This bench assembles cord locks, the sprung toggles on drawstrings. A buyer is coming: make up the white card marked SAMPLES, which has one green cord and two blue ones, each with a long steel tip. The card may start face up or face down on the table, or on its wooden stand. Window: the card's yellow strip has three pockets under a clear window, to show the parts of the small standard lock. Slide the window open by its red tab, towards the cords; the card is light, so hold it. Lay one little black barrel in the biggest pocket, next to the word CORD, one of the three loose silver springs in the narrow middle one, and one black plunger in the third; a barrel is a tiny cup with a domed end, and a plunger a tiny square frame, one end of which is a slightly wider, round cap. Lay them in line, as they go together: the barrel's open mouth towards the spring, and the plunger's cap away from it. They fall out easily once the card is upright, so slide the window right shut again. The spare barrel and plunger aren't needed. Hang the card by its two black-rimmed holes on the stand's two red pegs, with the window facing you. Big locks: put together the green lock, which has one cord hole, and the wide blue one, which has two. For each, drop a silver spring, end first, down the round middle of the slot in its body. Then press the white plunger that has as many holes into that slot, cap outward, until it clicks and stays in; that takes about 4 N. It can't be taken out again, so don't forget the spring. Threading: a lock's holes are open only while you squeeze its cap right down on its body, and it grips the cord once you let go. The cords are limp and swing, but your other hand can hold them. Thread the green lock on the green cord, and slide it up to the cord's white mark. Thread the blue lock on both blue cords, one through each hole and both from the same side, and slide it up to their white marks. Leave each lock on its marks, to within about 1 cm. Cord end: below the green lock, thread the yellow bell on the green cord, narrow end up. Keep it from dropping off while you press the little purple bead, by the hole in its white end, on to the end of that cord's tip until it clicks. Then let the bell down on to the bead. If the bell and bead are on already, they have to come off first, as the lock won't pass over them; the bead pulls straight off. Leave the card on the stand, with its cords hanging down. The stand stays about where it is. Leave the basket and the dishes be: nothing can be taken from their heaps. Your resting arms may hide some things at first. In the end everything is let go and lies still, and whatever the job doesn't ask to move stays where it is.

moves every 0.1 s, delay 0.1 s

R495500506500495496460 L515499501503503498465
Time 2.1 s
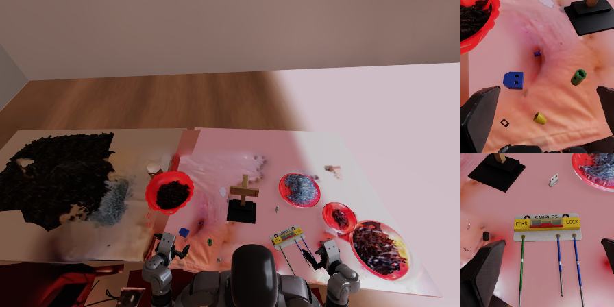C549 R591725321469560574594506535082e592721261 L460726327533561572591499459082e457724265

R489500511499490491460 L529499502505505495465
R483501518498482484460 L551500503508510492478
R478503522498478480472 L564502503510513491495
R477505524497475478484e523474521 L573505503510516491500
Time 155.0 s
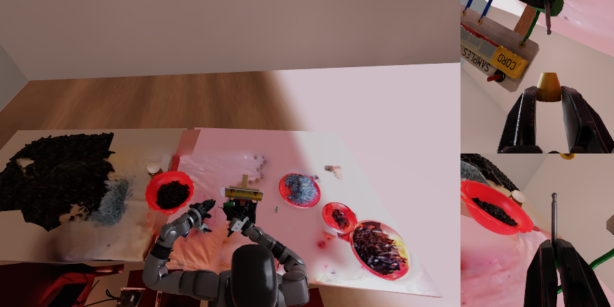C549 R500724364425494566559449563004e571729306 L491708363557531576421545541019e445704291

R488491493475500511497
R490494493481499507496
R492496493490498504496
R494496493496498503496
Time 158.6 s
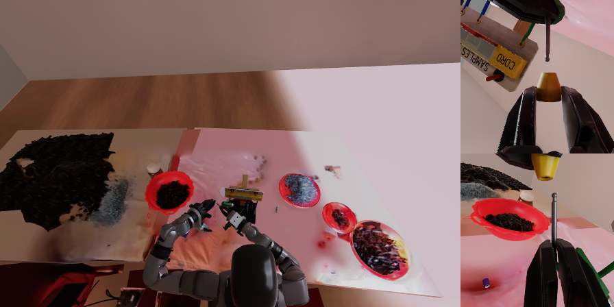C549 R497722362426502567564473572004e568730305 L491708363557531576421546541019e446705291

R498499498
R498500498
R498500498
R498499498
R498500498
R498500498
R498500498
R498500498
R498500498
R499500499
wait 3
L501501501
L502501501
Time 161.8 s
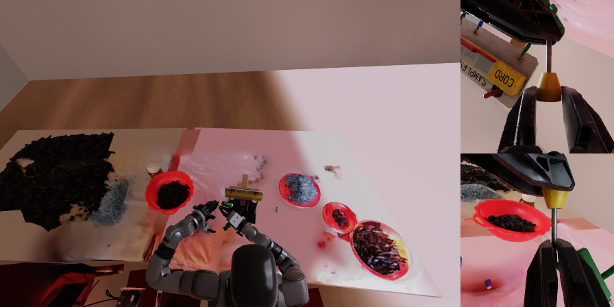C549 R497722362425502567564473572004e568730305 L494714364556530577420545541019e447709292

L506512499
L505510499
L504507499
L502504499
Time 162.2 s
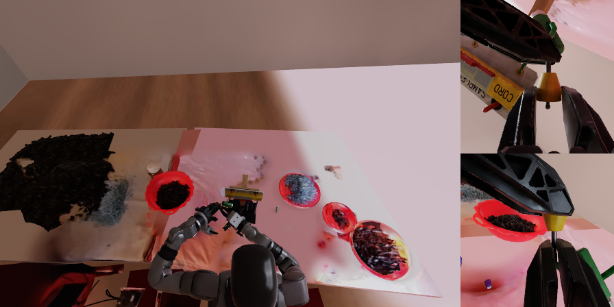C549 R497722362425502567564473572004e568730305 L496717363556530577420545540019e448711292

L501502500
hold
hold
hold
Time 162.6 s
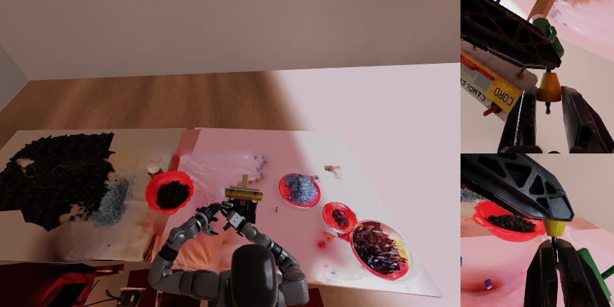C549 R497722362425502567564473572004e568730305 L496717363556530577420545540019e448712292

hold
L500500500500500501515
L500501500500500501515
L500501500500500500511
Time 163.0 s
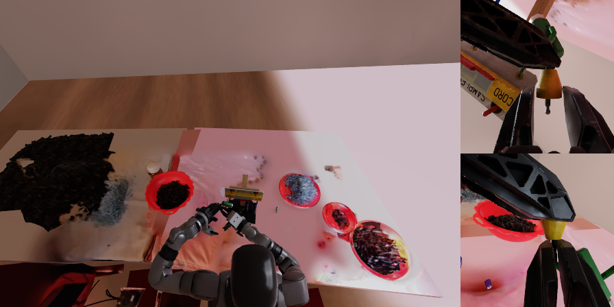C549 R497722362425502567564473572004e568730305 L496717363556531577420544540032e448712292

hold
hold
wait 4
L496497493
L492495488
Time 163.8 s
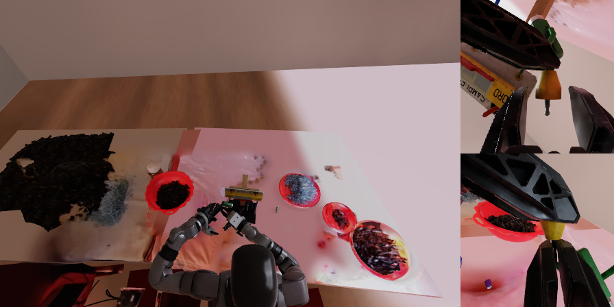C549 R497722362425502567564473572004e568730305 L496718363555531577420545540033e448712289

L484493474501498497500
L479492464502497494500
L473500459497490489500
L471503461493485487500
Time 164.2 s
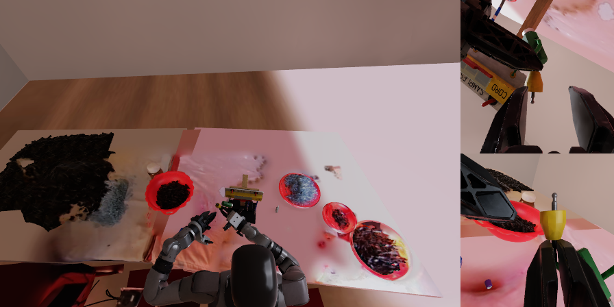C549 R497722362425502567564473572004e568730305 L487720352552531580421552531033e447712276

L475512471486482488500
L480517481481481491500
L485520491478481493500
L487524496475480493500
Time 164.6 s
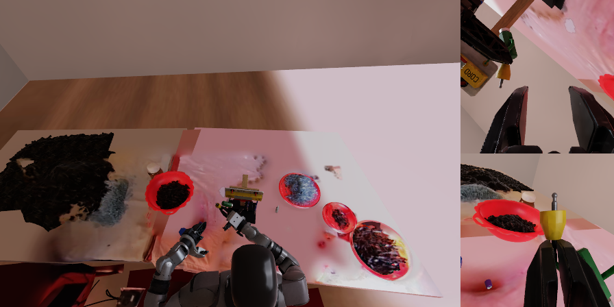C549 R497722362425502567564473572004e568730305 L478726344535543583423564500033e450713265

L490527501474480494500
L492530503472480495500
L492531506472479495500
L492534507471478495500
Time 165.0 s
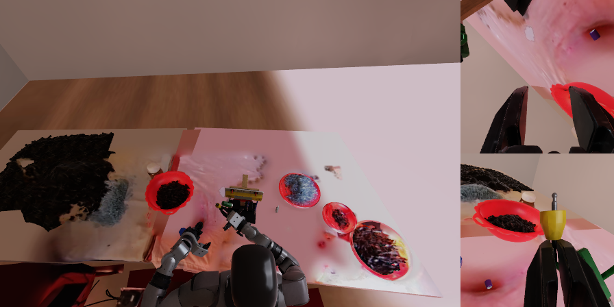C549 R497722362425502566564473572004e568730305 L475734346519564574430562464033e447710272

L491536508471477496500
L491538508469477496500
L491539508469477497500
L491541508468477497500
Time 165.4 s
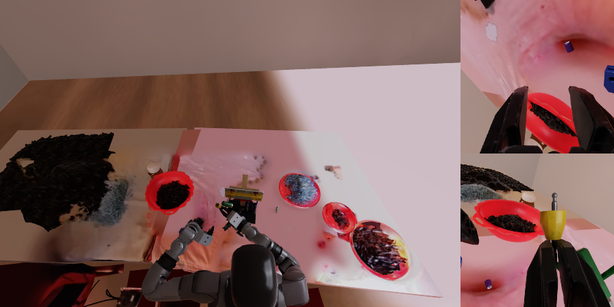C549 R497722362425502566564473572004e568730305 L473742352505583555447549431033e447709288

L492542508467478497500
L492541509468478498500
L492538511469479499500
L491535513471480499500e527496545
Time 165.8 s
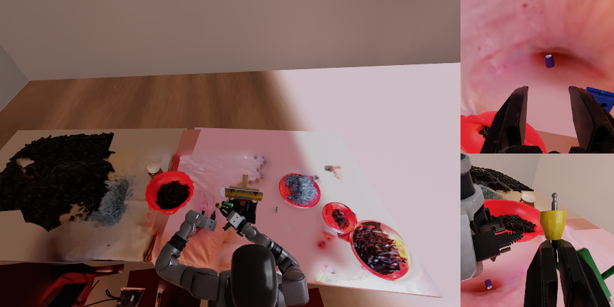C549 R497722362425502566564473572004e568730305 L473754357501597523470523407033e454712304

L490528510477484500500e523491536
L491521506482488500500
L496514501490494500500
L497505500495498500500
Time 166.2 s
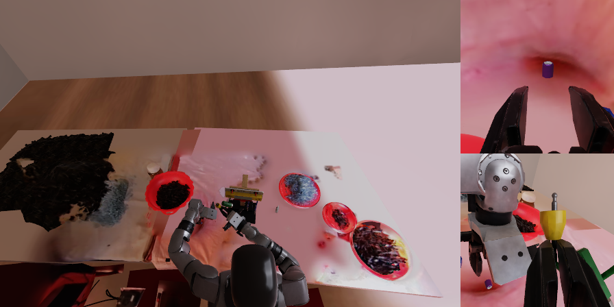C549 R497722362425502566564473572004e568730305 L471762361498600502486501401033e461712315

hold
L501497501
L502496502
L503496502
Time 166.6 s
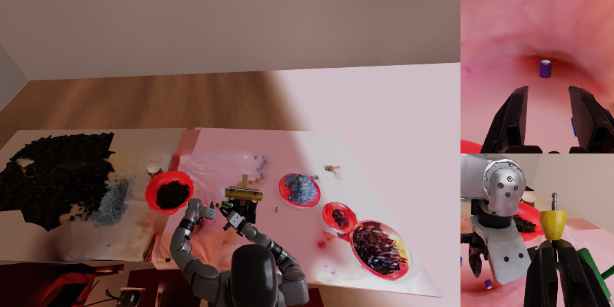C549 R497722362425502566564473572004e568730305 L470762360498600500487500401033e462712316

L502496502
L502496502
L502496502
L502496503
L502497502
L502497502
L502496502
L502497502
L502504502
L502511501
L502517501
L501518501
L501513502
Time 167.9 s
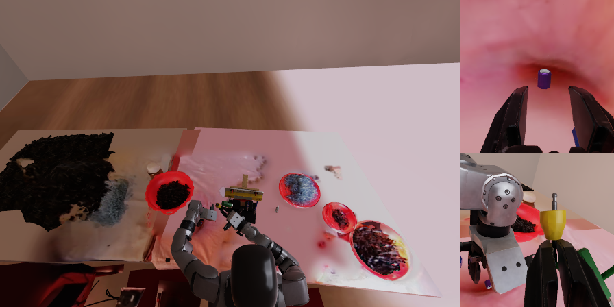C549 R497722362425502566564473572004e568730305 L471768360500600499487499401033e463713316

L499509502
L500503502
Le498495502
Le498495501
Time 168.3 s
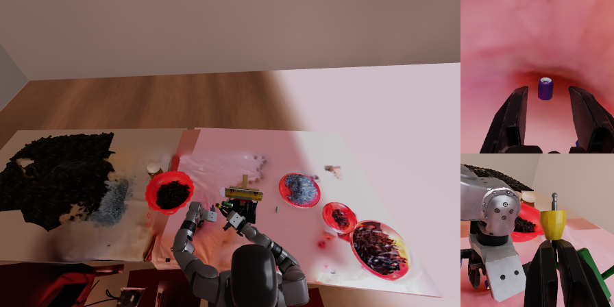C549 R497722362425502566564473572004e568730305 L471770360499600500486500401033e464714316

hold
hold
hold
hold
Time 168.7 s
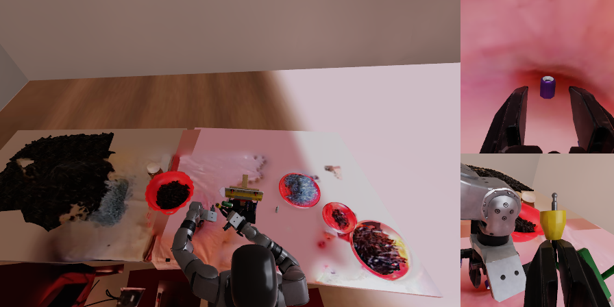C549 R497722362425502566564473572004e568730305 L471770360499600500486500401033e464713317

L501501500500501500466
L501501500500501500466
L501500501501501500480
L500499501501500500489
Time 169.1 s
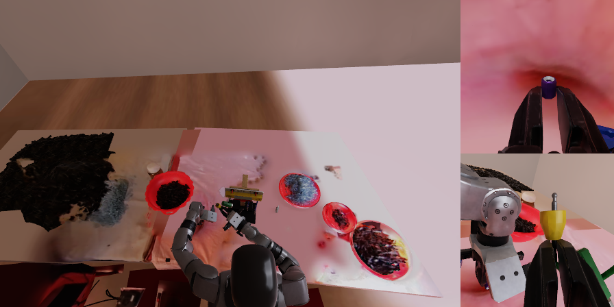C549 R497722362425502566564473572004e568730305 L471770360498600500486500401011e464713317

L501500500501500500489
L501500500500500500489
hold
hold
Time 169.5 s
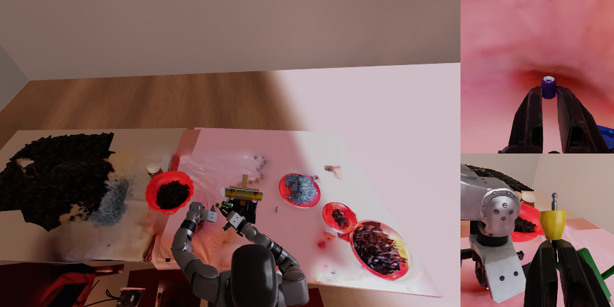C549 R497722362425502566564473572004e568730305 L471770360498600501486500401011e463713316

hold
hold
L501493500
L501486500
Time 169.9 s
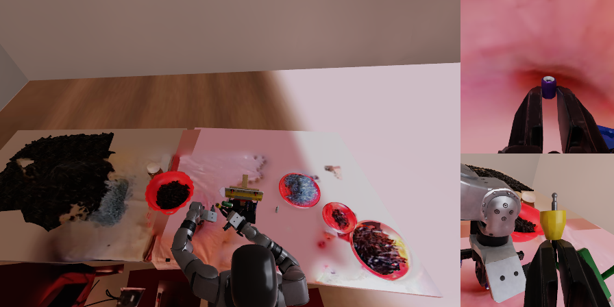C549 R497722362425502566564473572004e568730305 L471770360498600500486500401011e462713316

L499475504507503498490
L495466508515505496490
L493466512524508494490
L498470515530511492490
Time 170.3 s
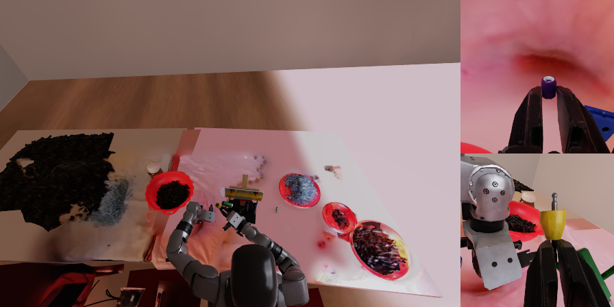C549 R497722362425502566564473572004e568730305 L468763360501599511481511402011e457710311

L500471517534513492490
L501469518537513492490
L501466518538512494490e482483470
L500464518538511495490e486482474
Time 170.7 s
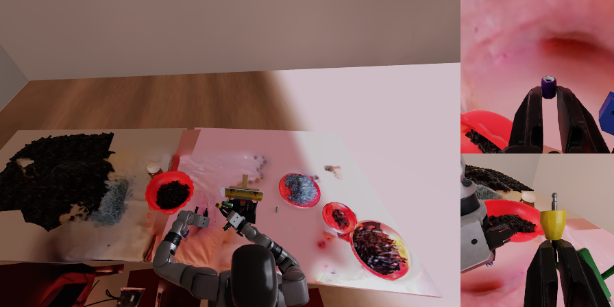C549 R497722362425502566564473572004e568730305 L466757364512587547471548417011e449707300

L504464517537511496490
L504464515537510497490
L503461514538509500490
L503461512538509502490
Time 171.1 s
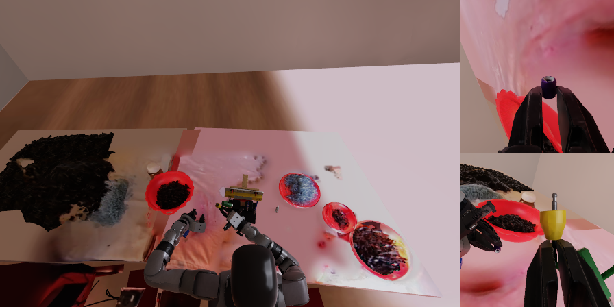C549 R497722362425502566564473572004e568730305 L467749368523561576467578447011e446704292

L504460510538509504490
L504459508538508506490
L507459506538508507490
L509460503537508509490
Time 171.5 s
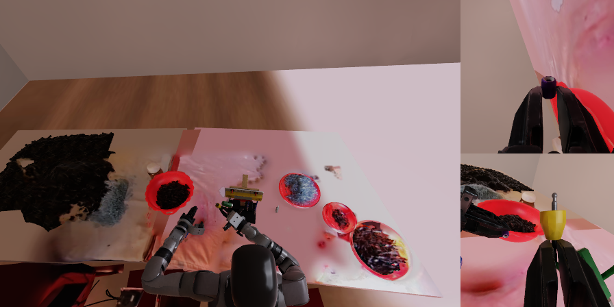C549 R497722362425502566564473572004e568730305 L469738370530525592461591487011e445705288

L511459500536508511490
L513460498535508513490
L517460495534509514490
L520461493534510516490
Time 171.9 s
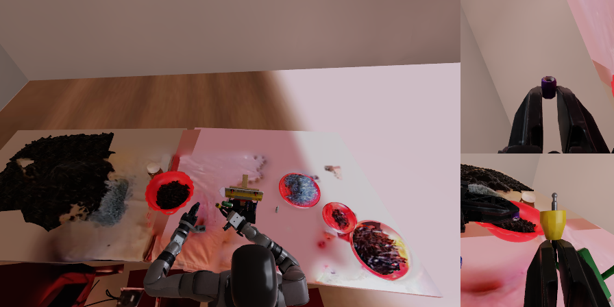C549 R497722362425502566564473572004e568730305 L474725371538491592452583528011e446709287

L522463491532511517490
L524463490531512518490
L527464487528513519490
L529465486527514520490
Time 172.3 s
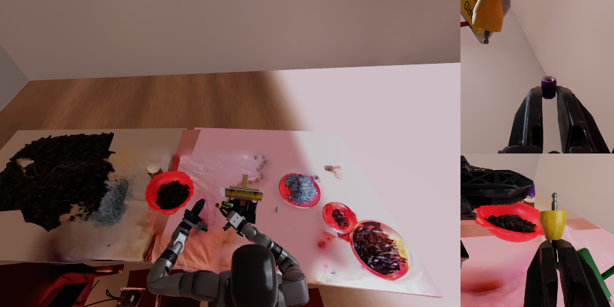C549 R497722362425502566564473572004e568730305 L482713368554468577446557562011e447711289

L527475486522513518490
L525484488517511515490
L515496493510506509490
L509501496505503505490
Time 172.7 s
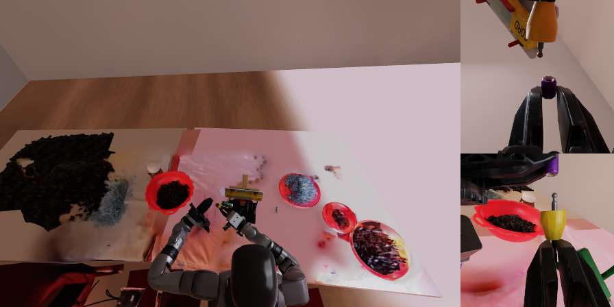C549 R497722362425502566564473572004e568730305 L491706364570464562448533579011e448711292

L503501498503500502490
L501498499
L500497500
L499497500
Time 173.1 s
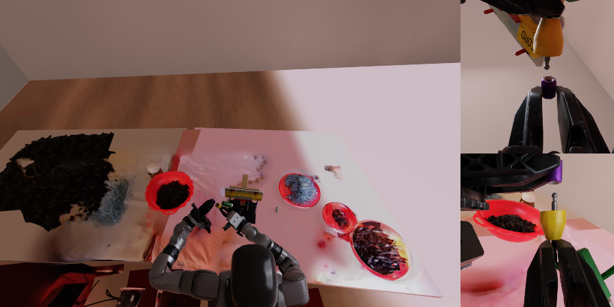C549 R497722362425502566564473572004e568730305 L492708364571464561448532579011e448712292

L499496500
L499496500
L499496500
L499496500
L499496500
L499496500
L499496500
L499496500
L499496500
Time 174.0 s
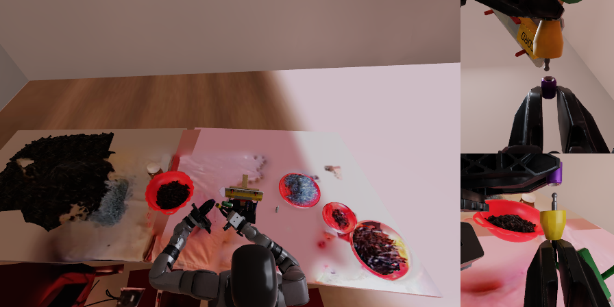C549 R497722362425502566564473572004e568730305 L492708364571464561448531579011e448712292

L499497500
L500498500
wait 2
L501499499499501501490
L501500499499501502490
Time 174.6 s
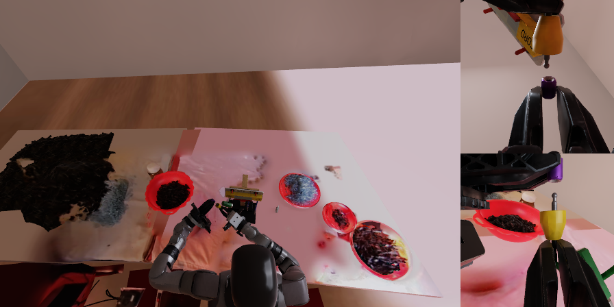C549 R497722362425502566564473572004e568730305 L492707364571464561448531579011e448711292

L502502499498501503490
L503504499497501503490
L503504499497501503490
L503504499498501502490
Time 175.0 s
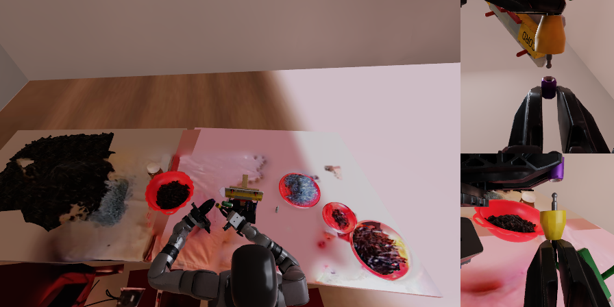C549 R497722362425502566564473572004e568730305 L493707364572467561447530579011e448710292

L502504499
L501504499
L501503499
L501503499
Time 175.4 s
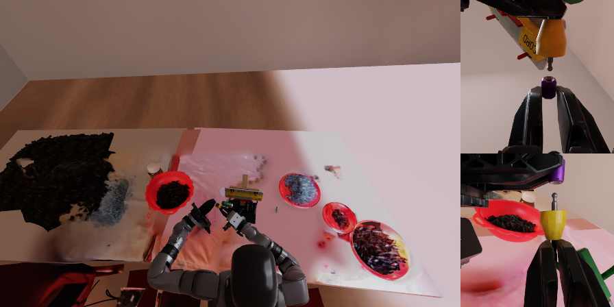C549 R497722362425502566564473572004e568730305 L493708363573468560447530580011e447710292

L501503499
L501503499
L500503500
L500503500
L500502500
L500502500
L500502500
L500502500
L500502500
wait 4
L500501500
L501502500
L502503499
L503504499
L503504500
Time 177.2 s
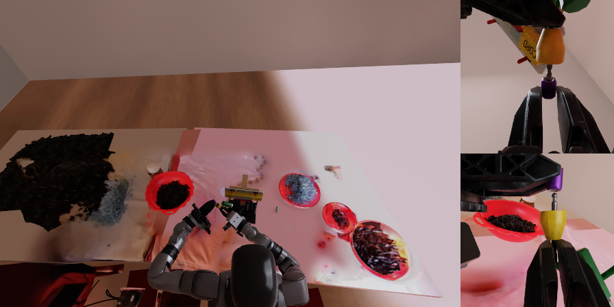C549 R497722362425502566564473572004e568730305 L494709363573469560448531579011e448711292

L502504500
L503505500
L504506500
L505508500
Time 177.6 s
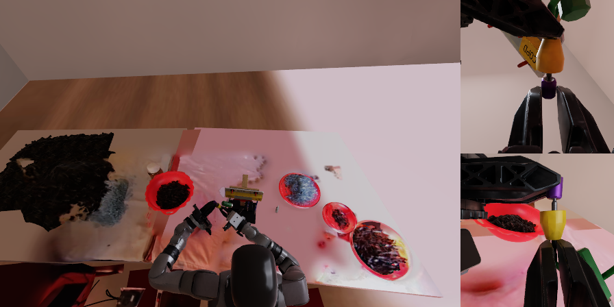C549 R497722362425503567564473572004e568730305 L494711363573468561447530579011e448712292

L506510499
L504506499
L504505499
R499498499 L502502499
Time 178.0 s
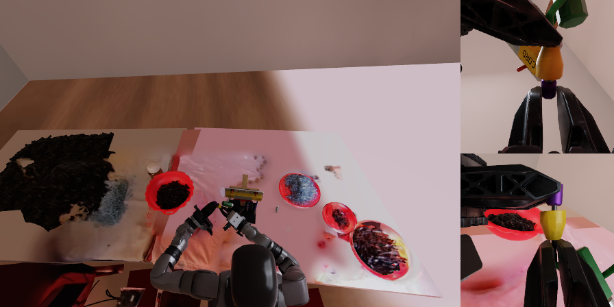C549 R497723362426503567564473572004e568730305 L495712363572467561447529579011e449713293

R499498499 L501500499
R499498499 L500499499
R499498499 L500497499
R499498499 L500498499
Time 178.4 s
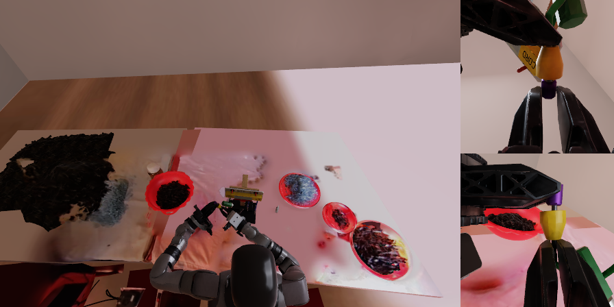C549 R497723362425503567564473572004e568730305 L495712363573468561447529579011e449713293

hold
hold
hold
L500499499499501500540
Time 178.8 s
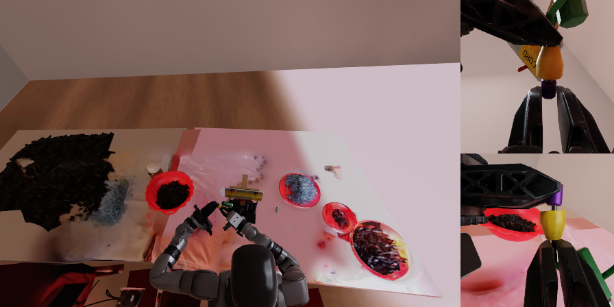C549 R497722362425503567564473572004e568730305 L495712363573468561447530579011e448712292

L501499500499500500540
L500498500500500500537
R501503501 L500498501501499499517
R501503501 L499498501501500499505
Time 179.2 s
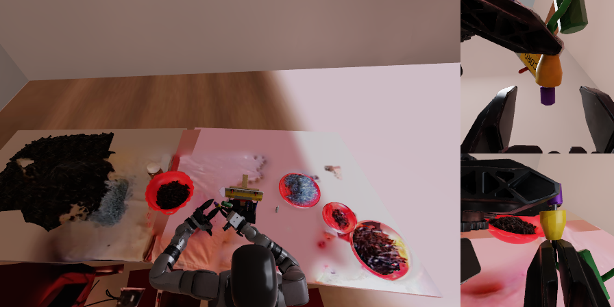C549 R497721362425501566564473572004e568730305 L495712363574470560448531579056e448712292

R501502501 L499498501
R501502501 L499498501
R501502501 L500497501
R501502501 L500497501
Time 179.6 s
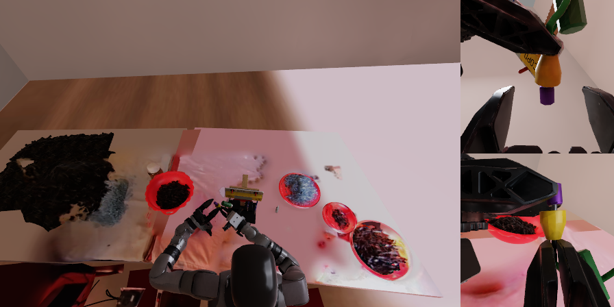C549 R497722362425502566564473572004e568730305 L495712363574469560448531580057e448712292

R501502501 L500498501
R501502501 L494500496
L488503491
L481507488498496497500
L477507488497493494500
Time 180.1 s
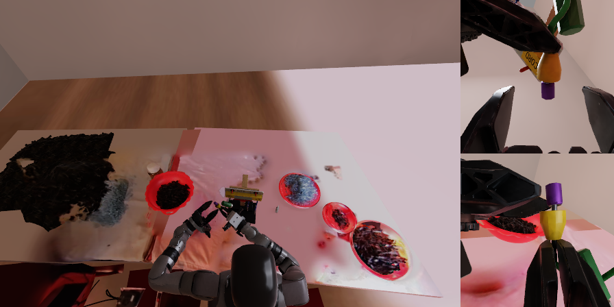C549 R497722362425502566564473572004e568730305 L492715360573470562447533578057e448712289

L479508491493489490500
L482506495491487487500
R500500499504500498497 L484507498490485485500
R500499497509500497497 L484507499489484485500
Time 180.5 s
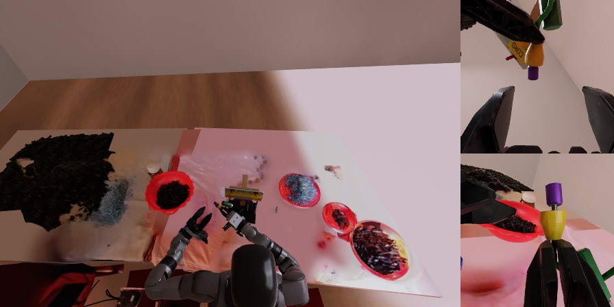C549 R497722362425502566563473572004e568730305 L485719357559470575443549565057e447712283

R500497495517499494496 L484509498489484485500
R500496494521499492497 L484510498488485485500
R500497493523498490497 L484510498488485484500
R500497494523499489497 L484511497488484485500
